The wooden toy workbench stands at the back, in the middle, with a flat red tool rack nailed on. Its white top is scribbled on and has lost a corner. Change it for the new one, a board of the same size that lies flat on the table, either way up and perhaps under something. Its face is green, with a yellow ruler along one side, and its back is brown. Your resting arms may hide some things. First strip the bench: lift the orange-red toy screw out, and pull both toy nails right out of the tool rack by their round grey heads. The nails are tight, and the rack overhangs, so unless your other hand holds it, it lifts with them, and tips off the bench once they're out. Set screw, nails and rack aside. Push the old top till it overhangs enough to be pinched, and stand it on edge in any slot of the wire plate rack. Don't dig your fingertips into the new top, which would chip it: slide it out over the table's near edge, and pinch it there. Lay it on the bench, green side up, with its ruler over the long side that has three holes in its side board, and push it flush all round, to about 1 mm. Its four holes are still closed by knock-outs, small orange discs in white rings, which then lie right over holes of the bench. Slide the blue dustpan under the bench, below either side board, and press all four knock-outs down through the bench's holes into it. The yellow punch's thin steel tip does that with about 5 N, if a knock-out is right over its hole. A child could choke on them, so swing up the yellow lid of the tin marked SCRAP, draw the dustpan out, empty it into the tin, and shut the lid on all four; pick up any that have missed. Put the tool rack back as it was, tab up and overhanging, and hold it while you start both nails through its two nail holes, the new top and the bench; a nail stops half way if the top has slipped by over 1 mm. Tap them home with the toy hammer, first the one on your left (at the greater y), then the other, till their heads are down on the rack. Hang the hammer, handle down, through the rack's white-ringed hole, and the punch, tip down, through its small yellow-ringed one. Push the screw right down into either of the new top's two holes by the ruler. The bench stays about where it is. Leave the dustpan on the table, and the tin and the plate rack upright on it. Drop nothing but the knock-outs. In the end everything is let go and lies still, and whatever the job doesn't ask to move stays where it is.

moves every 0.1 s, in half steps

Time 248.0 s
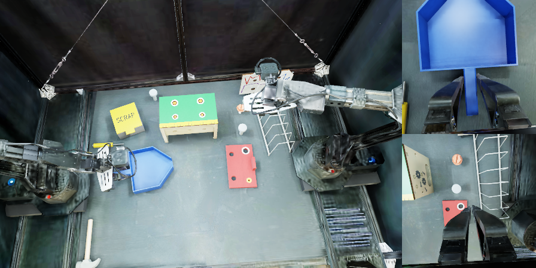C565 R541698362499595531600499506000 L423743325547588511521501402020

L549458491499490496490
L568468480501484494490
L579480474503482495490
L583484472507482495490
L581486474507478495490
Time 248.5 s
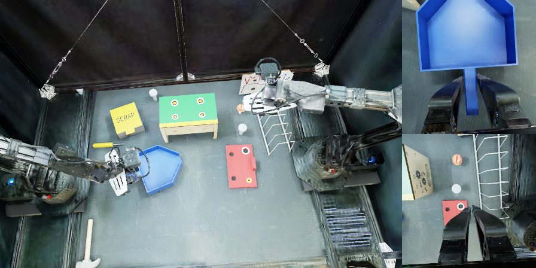C565 R541698362499595531600499506000 L435739320544588519540499408020

L579486474505476495490
L571484476505472495490
L564484479504468497490
L559484477503468495490
L558486480503468495490
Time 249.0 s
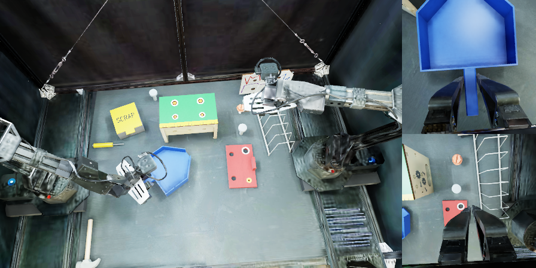C565 R541698362499595531600499506000 L446739316538588530560501420020

L557484478501468496490
L557484476501466496490
L557484478501464496490
L557482478501464496490
L560482483501462496490
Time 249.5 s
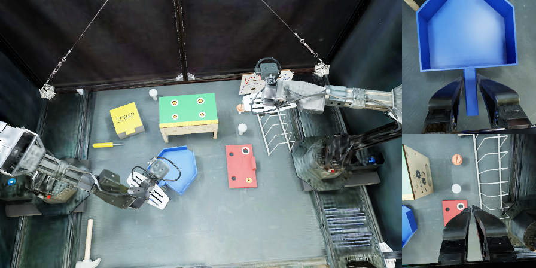C565 R541698362499595531600499506000 L457739312527587541581502442020

L561482487501462496490
L564480493501460496490
L566480497501458496490
L567478501501456496490
L568478506501456494490
